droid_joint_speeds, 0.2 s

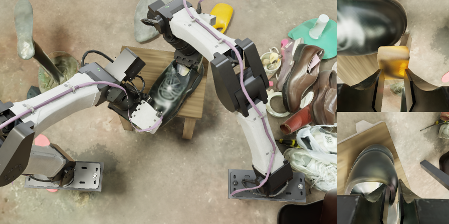R joints 38 134 111 -79 24 64, 330 -77 331, 10 -45 -89, -42 -83 37, 13. L joints -38 81 46 -42 19 85, 197 99 346, -3 -39 -92, -82 53 -20, 30. Camera -115 -15 1292, 30 2 -95, 5 -100 0

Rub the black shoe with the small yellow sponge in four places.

[0.00, 0.00, 0.00, 0.00, 0.00, 0.00, 1.00, -0.05, 0.03, 0.04, 0.01, -0.01, 0.00, 0.79]
